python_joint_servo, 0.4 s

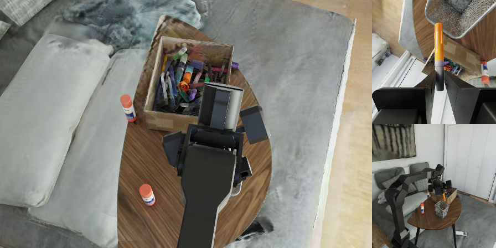R joints -2 93 88 -47 1 150, 433 -15 218, 61 -4 -79, -36 88 -32, 11. Camera 152 0 811, 43 7 -90, 17 -98 0
arm.servo_j([-0.027, 1.627, 1.531, -0.812, 0.021, 2.617])
arm.gripper.move(0.011)

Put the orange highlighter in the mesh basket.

arm.servo_j([-0.041, 1.497, 1.382, -0.757, 0.040, 3.093])
arm.gripper.move(0.004)
